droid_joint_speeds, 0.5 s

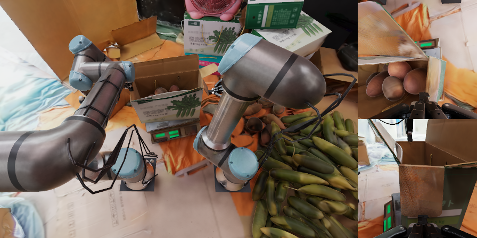R joints 52 -79 126 -86 -44 30, 409 -133 298, 2 90 -44, 100 -2 0, 0. L joints 92 -103 126 -117 -112 -9, 378 267 379, 7 -37 -92, -17 91 -38, 0. Camera -198 5 1128, 47 3 -88, 1 -100 -2

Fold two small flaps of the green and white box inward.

[-0.06, -0.05, -0.11, 0.19, -0.05, -0.05, 1.00, 0.00, 0.00, 0.00, 0.00, 0.00, 0.00, 1.00]
